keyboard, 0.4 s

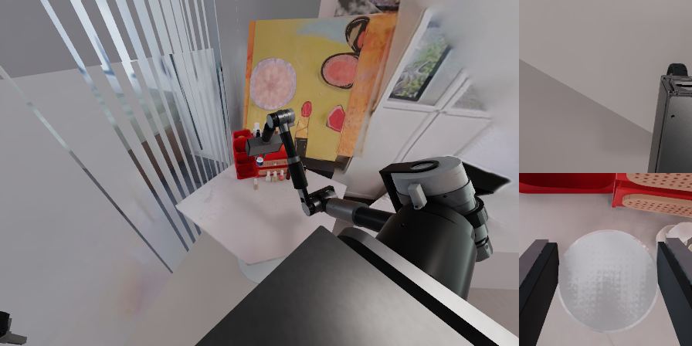R 0 499 705, -15 87 48, 95 0 30, 31. L -620 575 17, 1 100 -2, 76 0 65, 82. Base. Head -40 41. Camera 722, 0 65 76, 100 0 0

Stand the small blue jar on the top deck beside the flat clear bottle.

R> d68 r47 w61 e7 x31
